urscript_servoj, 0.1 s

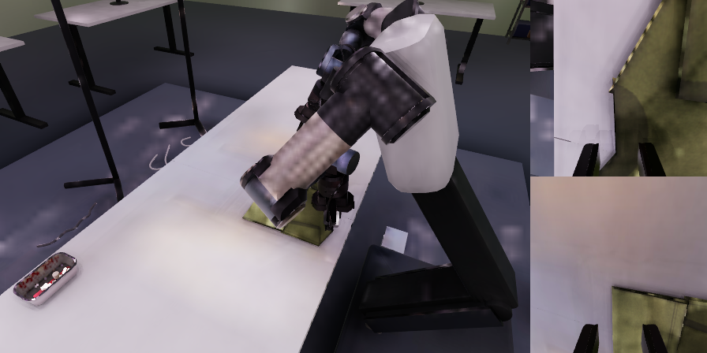R joints -69 -73 79 -144 -34 79 98, 260 -185 156, 34 1 -94, -94 -1 -34, 30. L joints -52 36 -89 -123 29 77 -121, 70 26 24, -8 -17 -98, 96 26 -12, 26. Camera -84 792 755, 36 -70 -61, -89 -46 0
servoj([-1.1973, -1.2730, 1.3722, -2.5174, -0.5862, 1.3791, 1.7084]) # right
rq_move(84) # right
servoj([-0.9054, 0.6316, -1.5550, -2.1446, 0.5024, 1.3492, -2.1051]) # left
rq_move(109) # left

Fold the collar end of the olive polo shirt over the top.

rq_move(78) # right
servoj([-0.9022, 0.6296, -1.5590, -2.1374, 0.4980, 1.3413, -2.1019]) # left
rq_move(112) # left
